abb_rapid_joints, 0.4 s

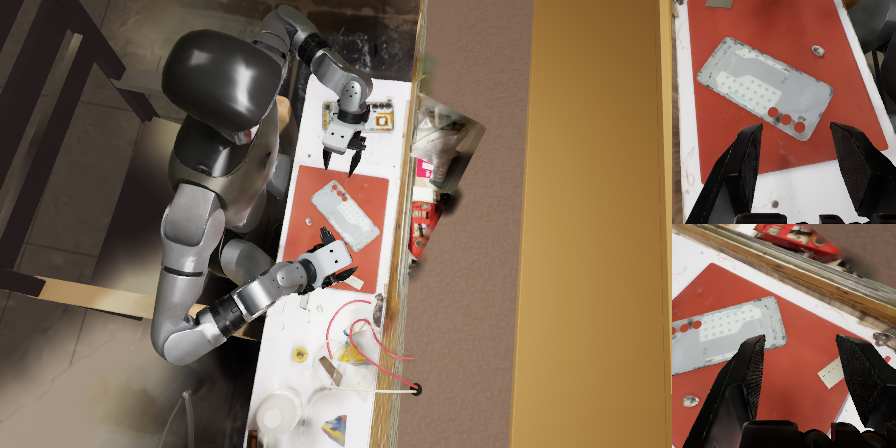R joints -14 -65 33 -41 64 31 -12, 226 -64 85, 54 59 -60, 69 -72 -9, 46. L joints 9 59 0 -41 -7 23 -70, 147 104 81, 4 -67 -74, -100 2 -7, 45. Camera 268 -267 1024, -9 26 -96, 94 33 0
T_ROB_R: MoveAbsJ [-13.6,-64.9,33.2,-40.8,64.3,30.6,-12.0], vmax, fine, tool0;
T_ROB_R: g_MoveTo 46.1;
T_ROB_L: MoveAbsJ [8.7,58.7,-0.1,-41.1,-6.8,22.8,-69.6], vmax, fine, tool0;
T_ROB_L: g_MoveTo 45.3;

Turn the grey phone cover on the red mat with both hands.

T_ROB_R: MoveAbsJ [-24.2,-57.3,39.0,-33.4,63.6,38.1,-9.5], vmax, fine, tool0;
T_ROB_R: g_MoveTo 45.4;
T_ROB_L: MoveAbsJ [-2.5,59.9,-12.9,-37.7,-0.2,20.3,-72.4], vmax, fine, tool0;
T_ROB_L: g_MoveTo 44.7;
